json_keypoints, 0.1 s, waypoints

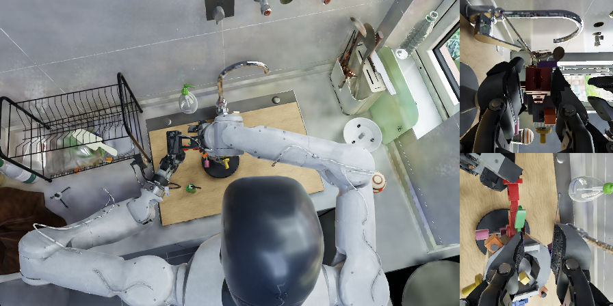R 436 175 273, 32 47 -83, 92 5 38, 28. L 424 247 184, 90 -43 0, 0 0 100, 25. Camera 50 48 1243, 32 1 -95, 1 -100 -1
{"right": {"points": [398.6, 119.2, 372.2, 414.5, 174.0, 264.0, 458.4, 176.4, 282.1]}, "left": {"points": [315.9, 298.6, 184.2, 424.3, 246.9, 206.7, 424.2, 246.8, 161.6]}}

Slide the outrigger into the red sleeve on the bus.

{"right": {"points": [398.3, 119.0, 372.3, 414.2, 173.5, 263.9, 458.3, 176.2, 282.3]}, "left": {"points": [316.7, 291.8, 184.5, 424.8, 239.7, 194.1, 424.8, 239.7, 174.1]}}
